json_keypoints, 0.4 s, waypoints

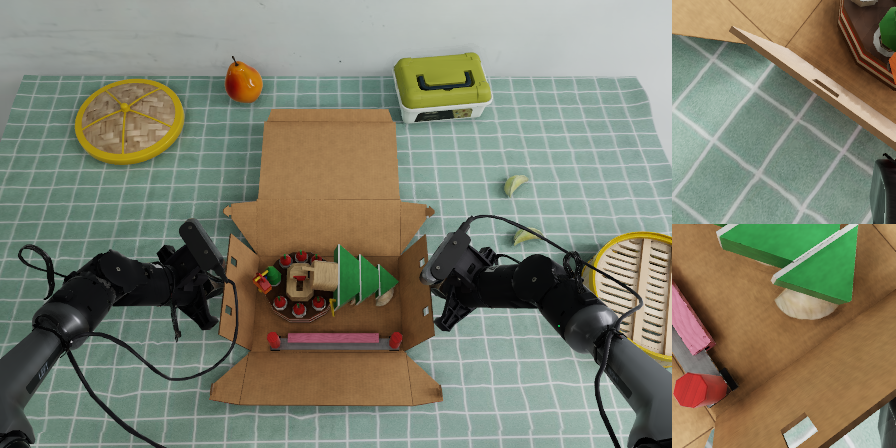R 295 -165 85, 31 43 -85, 81 -59 0, 0. L 299 182 84, 30 -43 -85, -82 -57 0, 0. Camera 0 -3 851, 47 0 -88, 0 -100 0
{"right": {"points": [258.6, -216.5, 187.3, 287.2, -159.5, 85.2, 303.3, -171.3, 85.1]}, "left": {"points": [263.1, 233.2, 186.4, 291.1, 175.9, 84.3, 307.5, 187.3, 84.3]}}

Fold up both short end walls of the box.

{"right": {"points": [256.1, -197.0, 194.5, 287.3, -136.6, 95.1, 303.4, -148.4, 95.0]}, "left": {"points": [261.9, 212.3, 193.0, 291.6, 151.1, 93.6, 308.1, 162.4, 93.6]}}
